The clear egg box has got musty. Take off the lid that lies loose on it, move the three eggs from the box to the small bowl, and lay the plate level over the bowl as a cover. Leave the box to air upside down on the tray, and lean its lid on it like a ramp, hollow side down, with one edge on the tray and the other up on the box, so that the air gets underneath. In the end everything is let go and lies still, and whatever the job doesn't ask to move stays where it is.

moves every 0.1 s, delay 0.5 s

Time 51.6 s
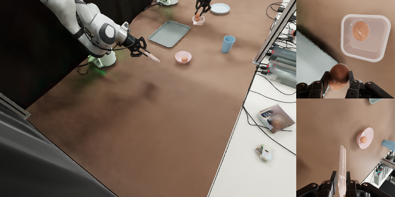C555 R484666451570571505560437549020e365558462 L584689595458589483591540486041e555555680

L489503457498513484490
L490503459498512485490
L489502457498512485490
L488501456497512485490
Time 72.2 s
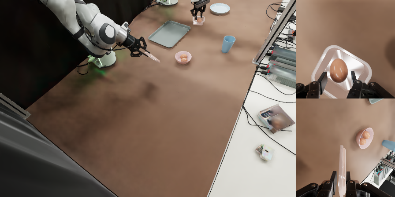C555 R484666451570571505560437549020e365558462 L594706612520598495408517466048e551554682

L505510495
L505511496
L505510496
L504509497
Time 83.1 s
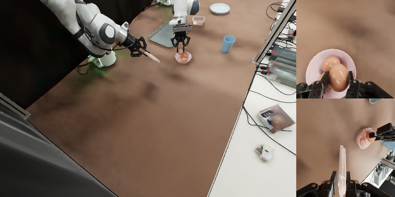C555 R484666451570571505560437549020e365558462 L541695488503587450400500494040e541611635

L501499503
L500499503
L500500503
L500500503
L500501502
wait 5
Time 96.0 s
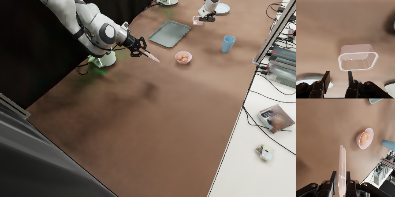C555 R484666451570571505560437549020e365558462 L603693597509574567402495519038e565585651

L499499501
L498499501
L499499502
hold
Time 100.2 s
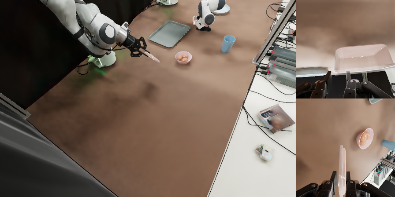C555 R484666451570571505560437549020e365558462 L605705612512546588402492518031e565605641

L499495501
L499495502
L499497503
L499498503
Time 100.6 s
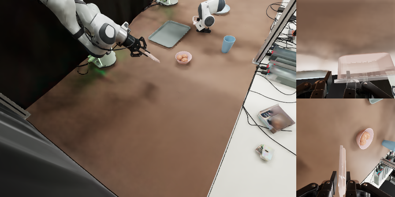C555 R484666451570571505560437549020e365558462 L605708610513547587402494518031e564608640

L499498502
L499499502
L499499502
L499499502
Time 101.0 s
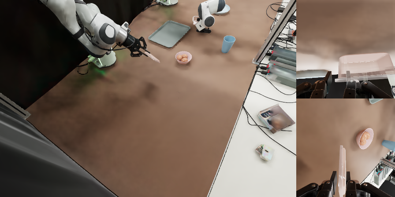C555 R484666451570571505560437549020e365558462 L605707610513546588402494518031e564608640

L499499502
L499499502
L499499502
L499499502
L499499502
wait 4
L500502499
L500502499
L500502499
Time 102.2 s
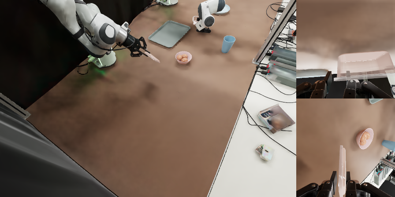C555 R484666451570571505560437549020e365558462 L605707611513546588402494518031e564608640

L500502499499499501469
L500502499499499501469
L500502499499499501471
L499502499499500501488
L498501499
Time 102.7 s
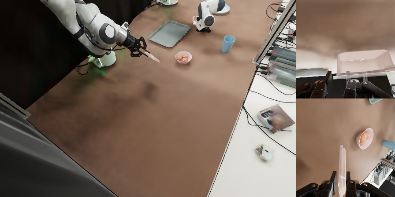C555 R484666451570571505560437549020e365558462 L605706611513546588402494518031e564607640

L498501499
L498501499
L498502499
L498502499
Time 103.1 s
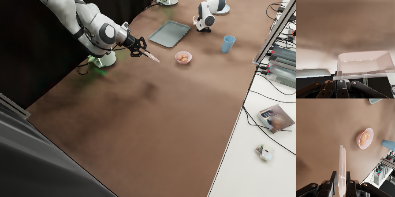C555 R484666451570571505560437549020e365558462 L605706611513546588402494518001e564607641

L499502500
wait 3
L499485500499500501498
L499469500498500502498
L499459500492503508498
L501453501488505512498
L495456500484507516498
L488461500482507517498
L477471497482508517498
L469480493482508517498
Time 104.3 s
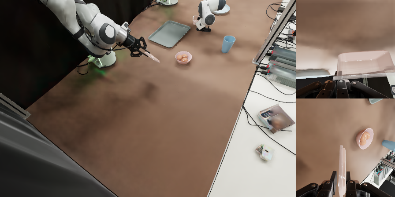C555 R484666451570571505560437549020e365558462 L604703609512550586402491518001e565602643

L464486490483509517498
L462489487483509517498
L463489486483509517498
L465489485482509518498
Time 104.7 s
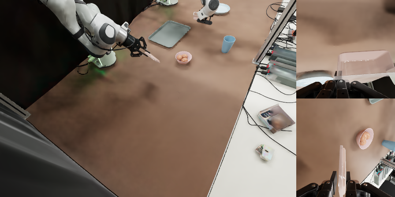C555 R484666451570571505560437549020e365558462 L602693605507568573406480527001e566586651

L466488485482509518498
L467487485482509518499
L467487485482509517498
L467487484481510517498
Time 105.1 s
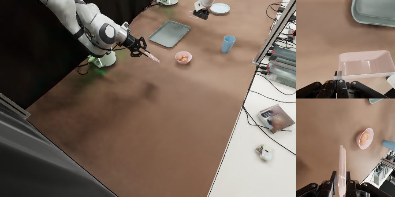C555 R484666451570571505560437549020e365558462 L589691599499582557413471540001e565574660

L466488483481510517499
L465489483481510517499
L464491483481510517499
L464493482481510517499
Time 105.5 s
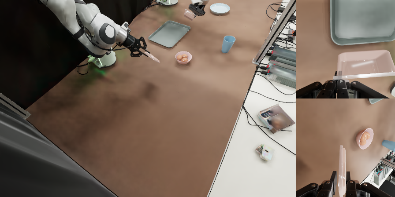C555 R484666451570571505560437549020e365558462 L577689592486591539422465553001e564567667

L463495481481510517499
L463497480481510517499
L462499479481510518499
L461500477481510518499
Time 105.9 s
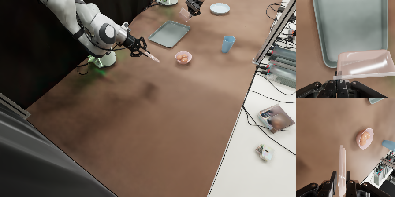C555 R484666451570571505560437549020e365558462 L565687585472594521433466566001e563562672

L460501475481510518499
L459504473480510519499
L458506470480510520499
L457507468480510520499
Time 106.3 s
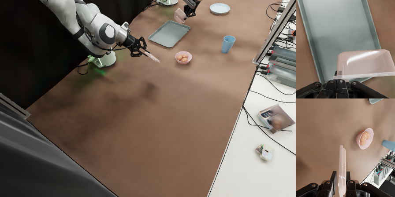C555 R484666451570571505560437549020e365558462 L553687578457590504445470578001e564561675

L456507467479510521499
L455506465479510522499
L455505464478510522499
L455504461478510523499
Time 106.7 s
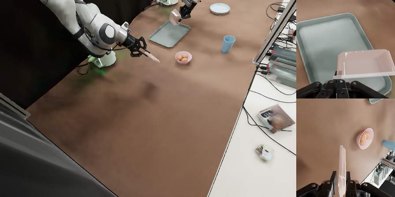C555 R484666451570571505560437549020e365558462 L541687573443582490455479587001e567563675

L463511463481508521499
L472517466484506519499
L480521470487504516499
L485520473489503514499
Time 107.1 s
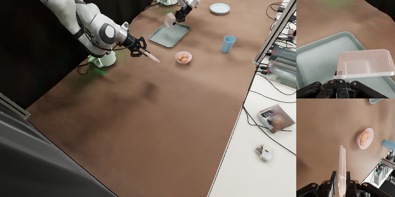C555 R484666451570571505560437549020e365558462 L529690567430569482466491594001e575569671

L490511476491502511499
L494507479493501508499
L496505481495500506499
L497504484496500505499
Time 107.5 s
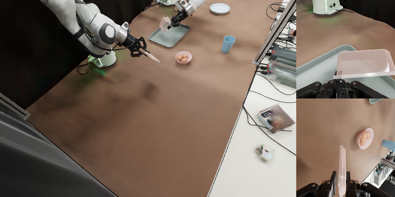C555 R484666451570571505560437549020e365558462 L520696562420556478474501597001e584580666

L497505485496501505499
L497506486496501505499
L497508486496501505499
L497509486496501505499
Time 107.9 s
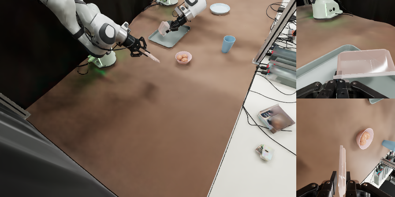C555 R484666451570571505560437549020e365558462 L518701560417551476475504597001e588589663

L498509487496501504499
L499506487497501504499
L499504487497501504499
L499502488497501503499
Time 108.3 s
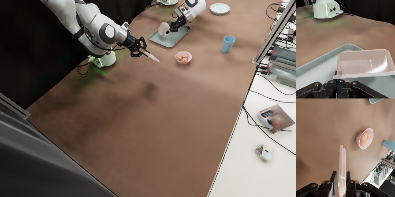C555 R484666451570571505560437549020e365558462 L517703560417550476475504597001e589591662

L499502488497502503499
L499502489497502503499
L498502490498502503499
L497501493499502503499
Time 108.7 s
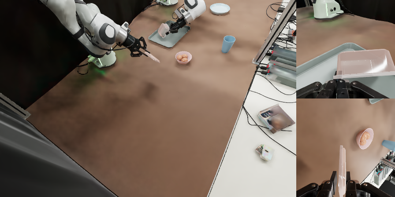C555 R484666451570571505560437549020e365558462 L517704559416549475474505597001e590593662

L497501496
hold
L500500502
L501500503
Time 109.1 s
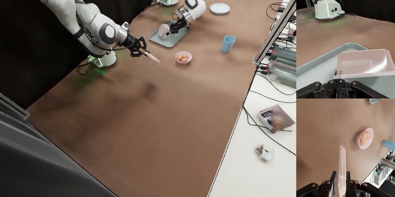C555 R484666451570571505560437549020e365558462 L518705557416547474474506596001e590595661

L502499504
L502499503
L501499503
L501498503
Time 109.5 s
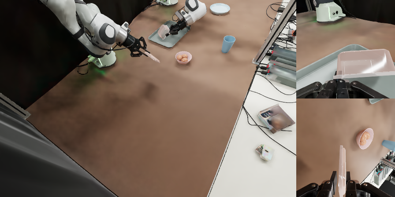C555 R484666451570571505560437549020e365558462 L517705555414545475475507597001e590598660

L501498503
L501498503
L501498503
L501498503
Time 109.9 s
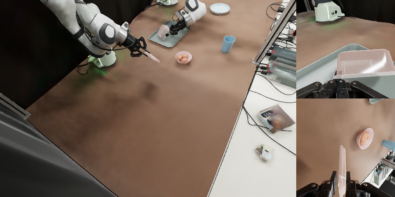C555 R484666451570571505560437549020e365558462 L517705555414545475476507597001e590598660

L501498503
L501499503
L500499503
L500500503
L500501503
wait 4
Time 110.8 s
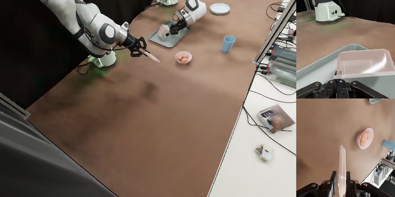C555 R484666451570571505560437549020e365558462 L517705556414546475476506597001e590597660

hold
L500499499499499500521
L500499499499499500521
L500499499499499500520
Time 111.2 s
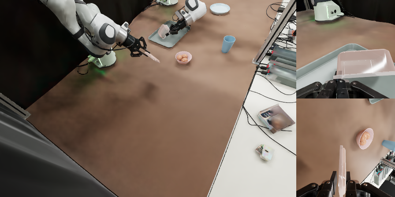C555 R484666451570571505560437549020e365558462 L517705557415546476476506597001e590596660

L500499499499500500506
hold
hold
hold
hold
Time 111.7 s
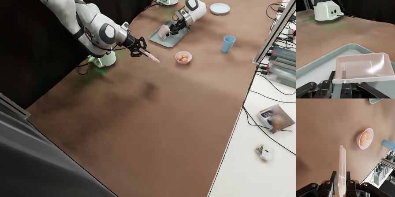C555 R484666451570571505560437549020e365558462 L517705557415546476476506597022e590596660

hold
hold
hold
hold
hold
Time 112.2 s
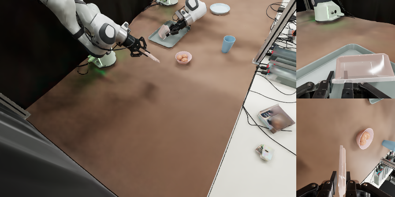C555 R484666451570571505560437549020e365558462 L517705556414546476476506597022e590596660

R506501514503499501490 L509503502500500497500
R512503527505497501490 L519506504501500494500
R512503526505497501490 L518505505501500494500
R516504532507497501490 L519506506502500494500
R518505534508497502490 L518506507503500493500
R520506539509497502490 L519508507504500492500
R521507543509496502490 L519509507504500491500
R522508545510496503490 L519509507505500491500
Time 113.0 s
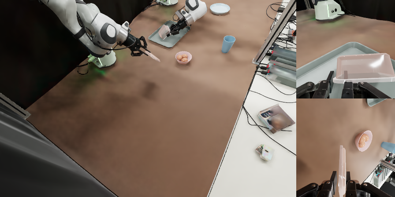C555 R486667456570571509559436549020e367558460 L520706556416548475475508597022e590596661

R522508545510496503490 L518509506506500491500
R516505531507498502490 L513507504505499493500
R517503530507498501490 L513506504505499493500
R519501530508498500490 L514506504505499492500
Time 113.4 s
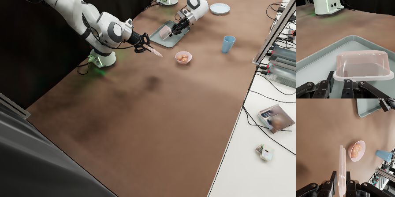C555 R491668467568571518558433547020e372558455 L525707558419553475476509597022e590593662

R523500535510498500490 L518507505506500491500
R521497527508499499490 L514505504505500492500
R524495530509498499490 L516497504505499493500
R526495533509498498490 L518489505505499493500
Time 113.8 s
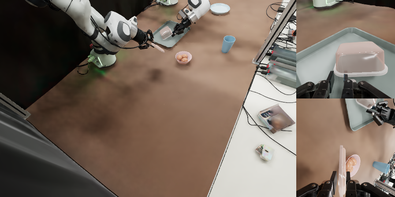C555 R494671480564572527558431544020e380560448 L530709560422558476476509597022e589591663

R528496538511498499490 L522484506505499493500
R524495530509499498490 L518486506505500495500
R524495533510498498490 L517477509505500496500
R525495534511498499490 L517469511506501497500
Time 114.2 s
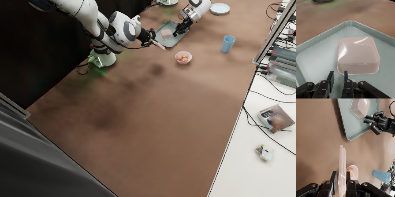C555 R498673490561572534558430542020e387562442 L535710561425563477477509597022e588588664

R527497539512498499490 L519462513506501497500
R523496531510499499490 L516469511506501497500
R524496534510499499490 L519468515506501496500
R524496536511498500490 L522468518507502495500
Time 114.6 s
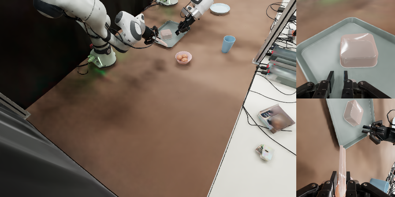C555 R502675500558570541558429540020e395567435 L540706562429567477477509597022e586583666

R526497539512498500490 L526465521508503495500
R522497532510498500490 L522471517507502496500
R523498534510498500490 L528477519508502495500
R524498536511498500490 L532484521509502493500
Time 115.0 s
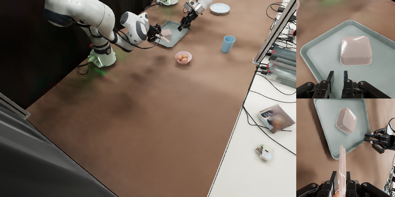C555 R506676510556567548557426536020e403573429 L545697564431570479478507597022e583576670

R525499540512498501490 L538487525510503492500
R522499533511499501490 L531489519508502494500
R523500536511498501490 L533489518508502494500
R523500537511498501490 L535491518508503494500
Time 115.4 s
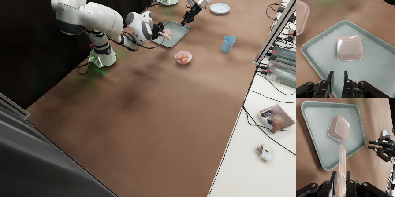C555 R511676520553564555557425533020e412581425 L552689569434573484482504598022e580570674

R524501540512497502490 L539492520509504493500
R521500533510498501490 L533492514508502495500
R521504535511498501490e532547496 L534491514508502494500
R522507536511498501490 L536492515508502494500
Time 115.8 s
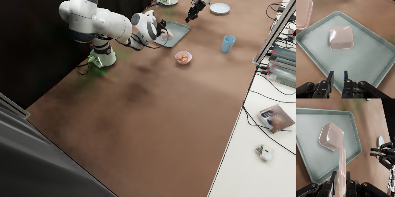C555 R515678531550561561557423530020e422589422 L562688577439579491485499599022e578566677

R523511538512497502490 L541492518509503492500
R519509532511498501490 L534491513508502494500
R519514532511497501490e529554503 L535491513508502494500
R517518531512496500490 L537491514508503493500
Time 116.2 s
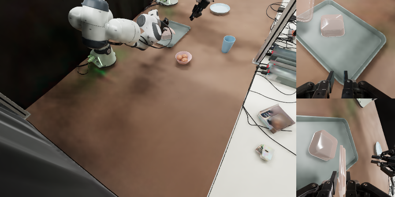C555 R519679541547557568557422526020e432598422 L572688584444583499489494599022e577565679

R518523532513495500490 L541492518509503492500
R515518526511496500490 L534491513507502494500
R512510519509497499490 L535491514507502494500
R508501512506499499490 L537491515508502493500
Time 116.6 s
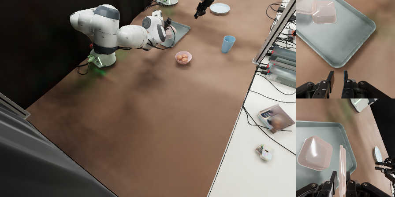C555 R524683551544553573559422521020e442609424 L582688590450587506492488599022e577565680

R505495504505500499490 L542492518509503492500
R502493500503500499490 L534492513508502493500
R501493499503500498490 L535492513508502493500
R501493499 L537493514508502493500
